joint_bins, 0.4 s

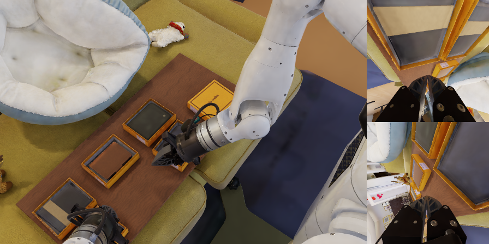R joints 9 -73 -67 -110 -141 -15 41, 439 38 87, 58 58 -57, -53 -27 -81, 0. L joints 29 -18 3 -91 155 8 32, 451 205 88, 36 -60 -72, 92 10 38, 0. Camera 114 362 974, 32 -45 -83, -81 -59 0

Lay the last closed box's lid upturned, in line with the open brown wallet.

139 150 105 121 114 146 131 0 124 110 129 112 145 105 121 0
